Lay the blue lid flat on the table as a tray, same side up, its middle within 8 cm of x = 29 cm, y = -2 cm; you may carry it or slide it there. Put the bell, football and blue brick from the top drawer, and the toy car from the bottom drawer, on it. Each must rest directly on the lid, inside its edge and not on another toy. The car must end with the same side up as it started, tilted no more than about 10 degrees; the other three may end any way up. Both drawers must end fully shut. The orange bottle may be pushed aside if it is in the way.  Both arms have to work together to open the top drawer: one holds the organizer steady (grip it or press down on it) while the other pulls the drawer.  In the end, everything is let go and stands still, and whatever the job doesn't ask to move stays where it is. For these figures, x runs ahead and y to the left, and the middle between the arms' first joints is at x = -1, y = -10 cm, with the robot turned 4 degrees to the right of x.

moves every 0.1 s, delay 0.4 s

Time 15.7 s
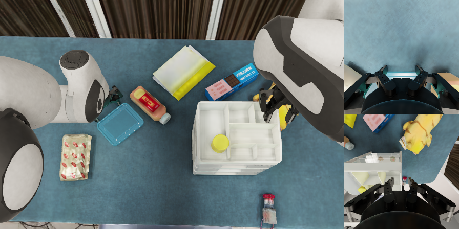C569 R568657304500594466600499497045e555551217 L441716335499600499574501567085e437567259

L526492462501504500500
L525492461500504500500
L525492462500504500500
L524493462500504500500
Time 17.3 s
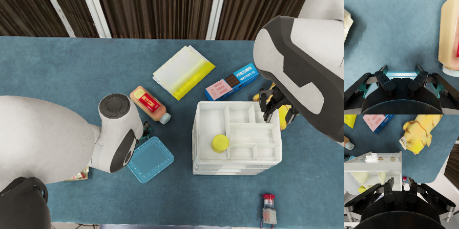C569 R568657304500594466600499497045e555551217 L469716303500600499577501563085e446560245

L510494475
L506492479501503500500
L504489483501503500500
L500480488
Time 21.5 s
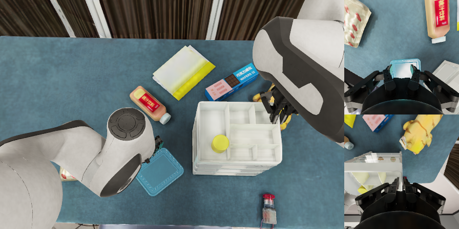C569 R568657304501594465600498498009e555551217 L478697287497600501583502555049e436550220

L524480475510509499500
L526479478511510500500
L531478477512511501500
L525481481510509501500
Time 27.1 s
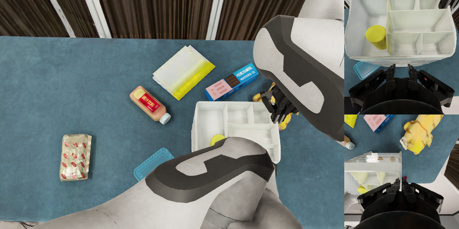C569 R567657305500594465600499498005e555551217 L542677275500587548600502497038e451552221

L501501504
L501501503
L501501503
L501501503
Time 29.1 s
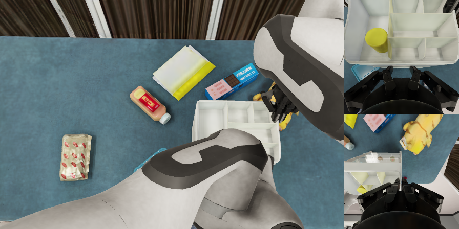C569 R568657305500594466600499498005e555551217 L542678278501588548600500498053e451553223

L499499499500500500532
L499499499500500500532
L499499499500500500532
L497498494500500500532
L496498490500500500532
L495498484500500500532
L494498479500499500532
L493497473499499500532
L491497470499499500532
L490496470498499500532
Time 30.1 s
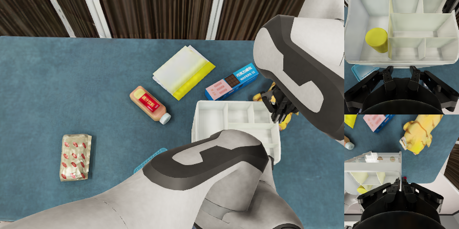C569 R568657305500594465600499498005e555551217 L542678277501588548600500498053e451553222

L492497472498499500532
L493498477498499501532
L495498480498499501532
L496499482499499501532
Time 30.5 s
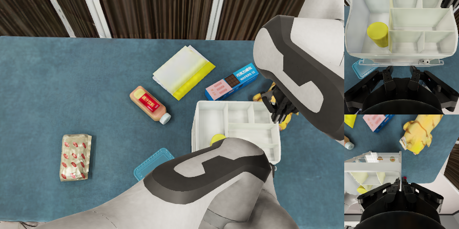C569 R568657305500594465600499498005e555551217 L542678273501588548600500498053e450552220

L497500482498499500532
L498500481498500500532
L499500482498500500532
L499500484498500500532
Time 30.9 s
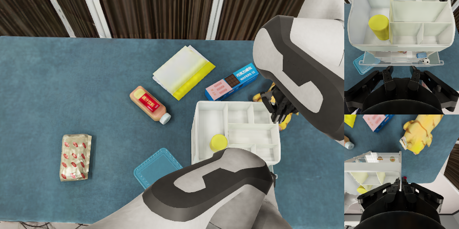C569 R567657305500594465600499498005e555551217 L541678268501588547600500498053e450552218

L499500485498500500532
L499500487498500500532
L499500487498500500532
L499500487498500500532
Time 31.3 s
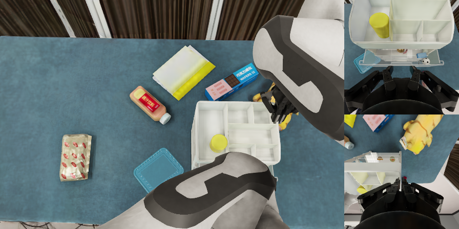C569 R567657305500594465600499498005e555551217 L541678267500588548600500498053e450552217

L499500489498500500532
L499500492498500500532
L499500497499500500532
L499500501499500500532
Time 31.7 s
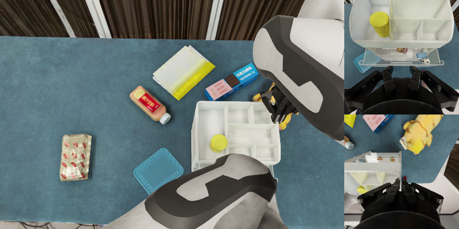C569 R567657305500594465600499498005e555551217 L541678265500588547600501499053e449552217

L499500503500500500532
L499500503500500500532
L499500503500500500532
L499500503500500500532
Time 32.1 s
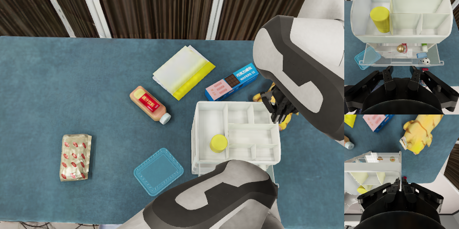C569 R567657305500594465600499498005e555551217 L541678263500589546600500499053e449551216

L499500503500500500532
L499500503500500500532
L499500503500500500532
L499500502500500500532
L499500502500500500532
L499500501500500500532
L499500501500500500532
L499500501500500500532
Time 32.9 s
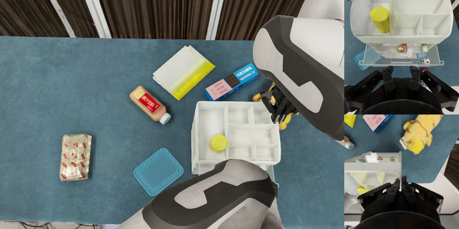C569 R568657305500594465600499498005e555551217 L541678263500589546600500499053e449551216

L499500501500500500491
L499500500500500500491
L499500500500500500491
hold
hold
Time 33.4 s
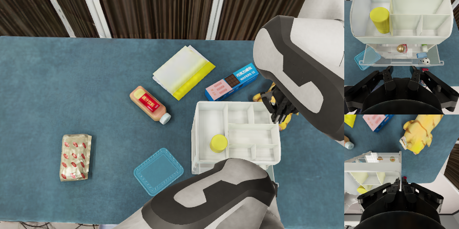C569 R568657304500594465600499498005e555551217 L541678263500589546600500499053e449551216

hold
L503498499
L503498499
L500500500
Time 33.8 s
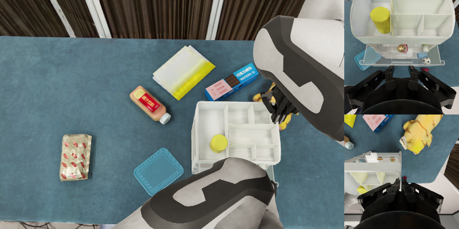C569 R568657304500594465600499498005e555551217 L541678264500589546600501499044e449551216

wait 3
L498495493497500500500
L497490486494500500500
L497477481492500500500
L498466480493501500500
L499457492495501500500
L499452503497501501500
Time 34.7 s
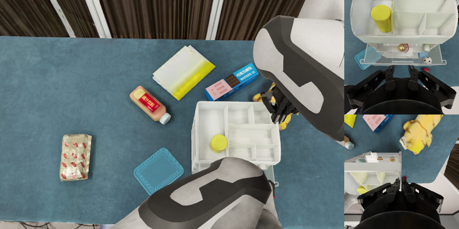C569 R568657304500594465600499498005e555551217 L540678263500590544600500499044e448551215

L500465518
L504479528501500502500
L508498530501500502500
L510512530501500503500
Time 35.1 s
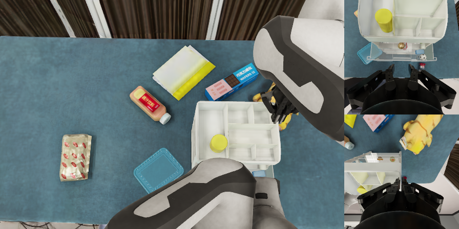C569 R568657304500594465600499498005e555551217 L541670259501594535600499499044e444550208

L510523527501501503500
L511532524501500502500
L511533506497500501500
L509531489493500501500
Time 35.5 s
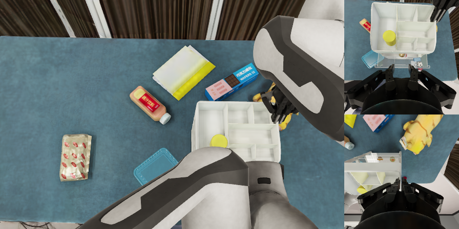C569 R568657305500594465600499498005e555551217 L540661267502592538600498499044e440549204

L510520479489500501500
L510509474486500500500
L509504469482500500500
L507501469481501501500
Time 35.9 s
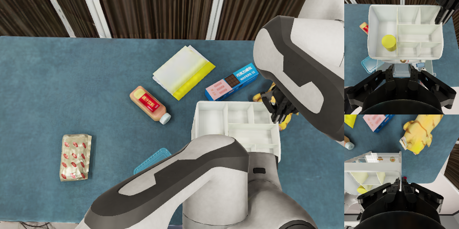C569 R568657305500594465600499498005e555551217 L539667272500592539600500499044e443550209

L505499472483501502500
L503498475487501502500
L502498478490501502500
L501498480492501503500
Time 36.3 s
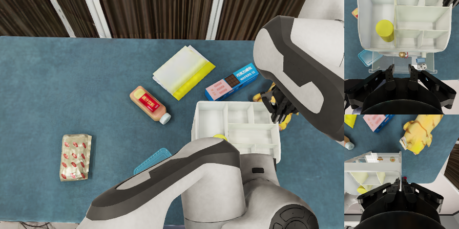C569 R568657305500594465600499498005e555551217 L540670265501597526600499500044e444550211

L501498484494501503500
L501499485495501503500
L502500485495501502500
L503501484495501502500
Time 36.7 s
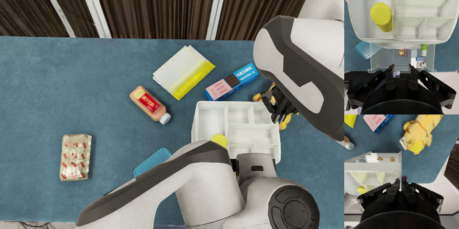C569 R568657305500594466600499498005e555551217 L540670259502599513600498500044e444550210

L503501484495501502500
L502501486496501502500
L501501488497501503500
L501501490497501503500
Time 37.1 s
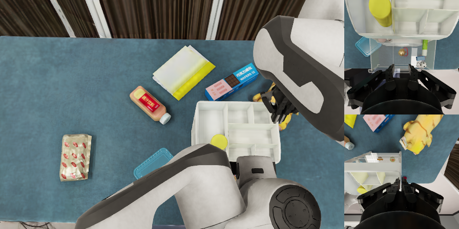C569 R568657305500594466600499498005e555551217 L540670257501599511600499500044e444550209

L501501491497501503500
L501500492497501502500
L501500492497501502500
L502500494498501502500
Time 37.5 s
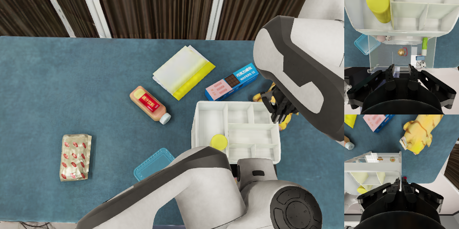C569 R568657305500594466600499498005e555551217 L541670255501600509600499500044e444550209

L502500496
L503500499
L503501500
L502501501
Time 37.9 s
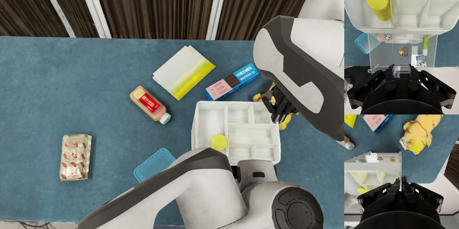C569 R568657305500594466600499498005e555551217 L540670254500600508600500499044e444550209

L502502501
L501503501
L501503500
L501503500
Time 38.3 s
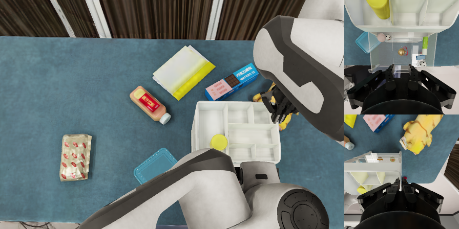C569 R568657305500594466600499498005e555551217 L540670253499600507600501499044e444550209

L501503500
L502502500
L502501501
L502500501
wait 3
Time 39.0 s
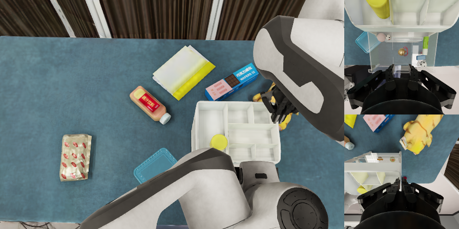C569 R568657305500594466600499498005e555551217 L540670253499600507600501499044e444550209

hold
L502502513499500500500
L505504524497500500500
L505502535495500500500
L504501538494500500500
L502500532494500501500
L500507520496500501500
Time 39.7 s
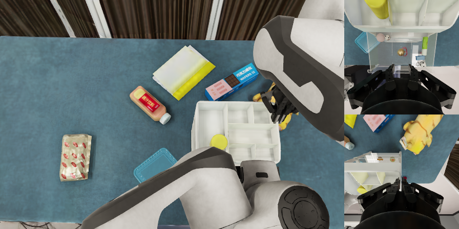C569 R567657305500594466600499498005e555551217 L541670254499600506600501499044e445550211

L500511509
L499513501
L499513500
L500511501
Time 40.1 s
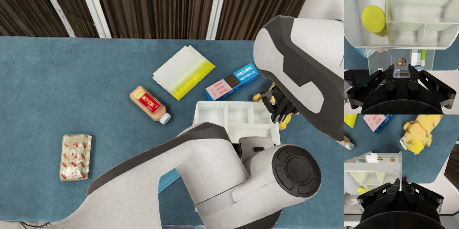C569 R567657305500594466600499498005e555551217 L542671264500600502600500499044e447551217

L499509502
L498509501
L496509501
L494509500
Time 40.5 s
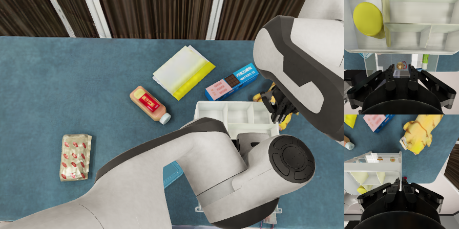C569 R567657305500594466600499498005e555551217 L542674265499600499600501500044e449552220

L493508500
L494506500
L495504501
L496502502
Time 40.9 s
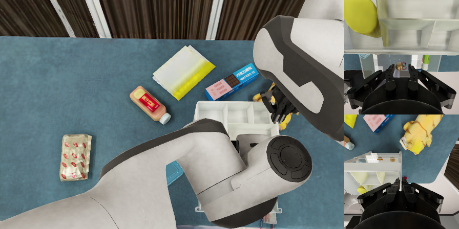C569 R567657305500594466600499498005e555551217 L542677265499600498600501500044e450552222

L496502502
L496502502
L496501501
L496500500
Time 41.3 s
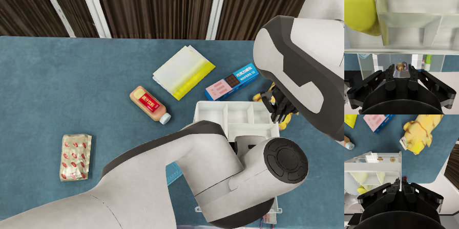C569 R567657305500594466600499498005e555551217 L542678264499600498600501499044e450552222

L497499500
L498498500
L498497500
L499497500
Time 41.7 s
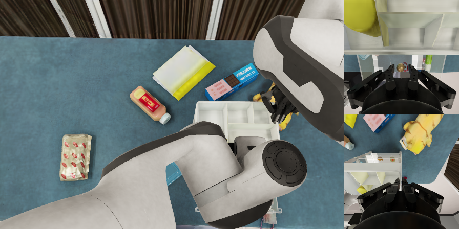C569 R567657305500594466600499498005e555551217 L541679265499600500600501499044e450552222

L499497500
L499497500
L499497500
L499497500
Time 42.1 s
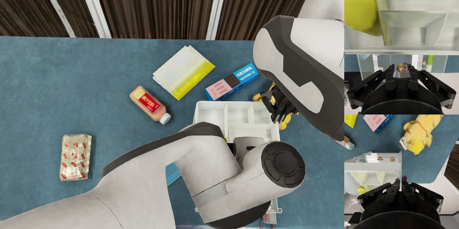C569 R567657305500594466600499498005e555551217 L541679265499600500600501499044e450552222

L498498500
L498499500
L498500499
hold
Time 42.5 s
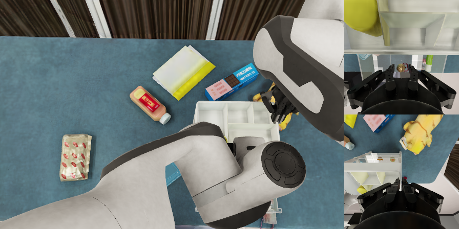C569 R567657305500594466600499498005e555551217 L541679265499600500600501499044e450552222

hold
hold
hold
L500500500499500500460
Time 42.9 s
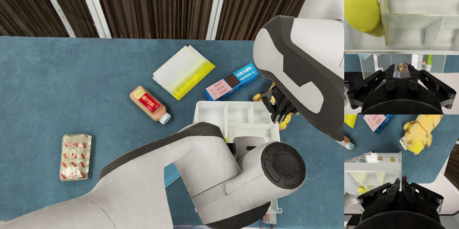C569 R567657305500594466600499498005e555551217 L541678265499600501600501499044e450552221

L500500500499500500460
L500500500499500500460
L501500500499500500472
L501500499499500500474
L501500499499500500474
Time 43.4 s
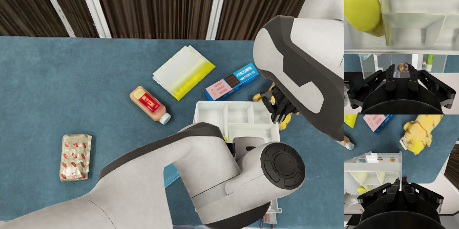C569 R567657305500594466600499498005e555551217 L540678265499600501600501499036e450552221

L501500499499500500474
hold
hold
hold
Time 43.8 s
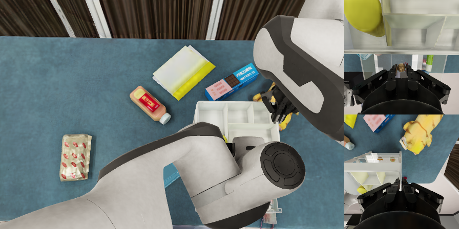C569 R567657305500594466600499498005e555551217 L540678265499600501600501499026e449552221

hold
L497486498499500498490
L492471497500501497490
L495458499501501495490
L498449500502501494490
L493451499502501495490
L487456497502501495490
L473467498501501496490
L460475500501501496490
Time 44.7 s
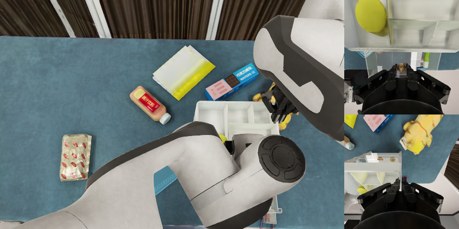C569 R567657305500594466600499498005e555551217 L541672264502600498600498500026e447551217

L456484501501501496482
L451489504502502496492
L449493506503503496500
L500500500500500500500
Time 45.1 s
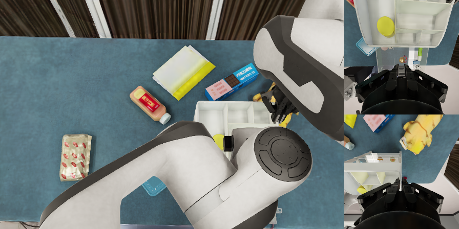C569 R567657305500594466600499498005e555551217 L538659263507600497600493499013e440549206

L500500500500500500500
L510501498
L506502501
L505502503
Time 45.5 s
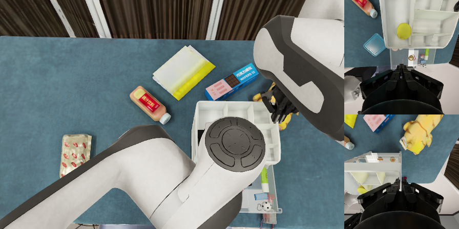C569 R567657305500594466600499498005e555551217 L526656264510600497600490498001e433549197

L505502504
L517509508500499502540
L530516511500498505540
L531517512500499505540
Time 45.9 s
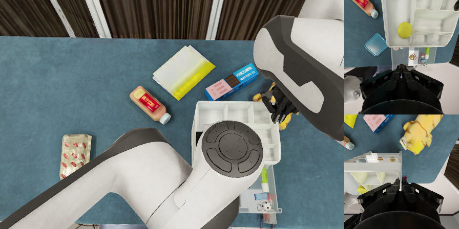C569 R567657305500594466600499498005e555551217 L526655263509600498600491497001e432549196

L541520512500499507530
L546521512501499507519
L540518511501499506507
L536524508500499504500
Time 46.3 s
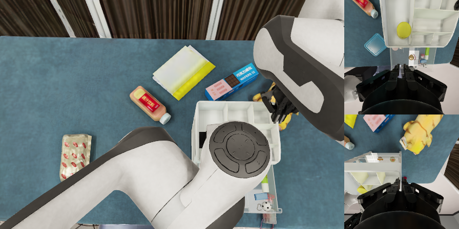C569 R567657305500594465600499498005e555551217 L529657263507600498600493498025e435549200

L529530506
L520525507
L515527507
L512527507
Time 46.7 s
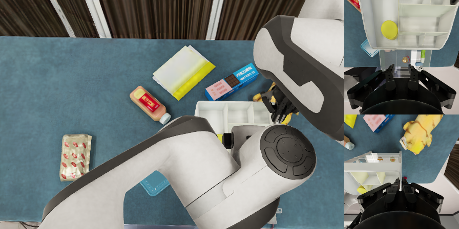C569 R568657305500594465600499498005e555551217 L538661264502600499600498499044e442549209

L509523507
L507522506
L505521505
L504517505
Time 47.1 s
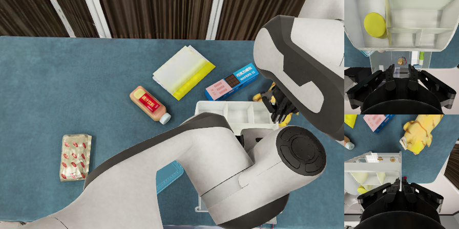C569 R568657305500594465600499498005e555551217 L543668264499600497600501499044e447551218

L503516505503501500500
L503516505503501500500
L503516505503500500500
L501516504503500499500
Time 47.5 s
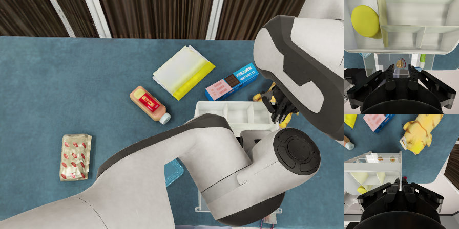C569 R568657305500594465600499498005e555551217 L543673265499600496600501500044e449552221

L500517503503500499500
L498517502503500499500
L498515503503500499500
L499512504503501499500
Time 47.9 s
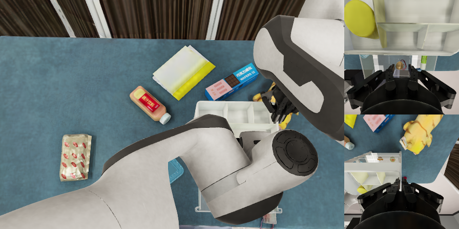C569 R568657305500594465600499498005e555551217 L543675265499600496600501499044e450553223

L501509505503501499500
L501508505503501500500
L502507505503501500500
L502507505
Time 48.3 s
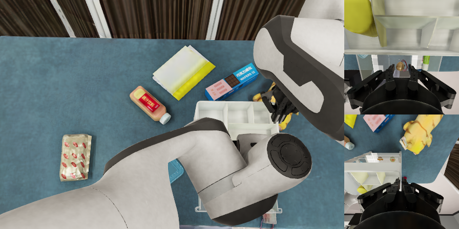C569 R568657305500594465600499498005e555551217 L543678264499600496600501499044e451553223

L502507504
L502506502
L501504501
hold
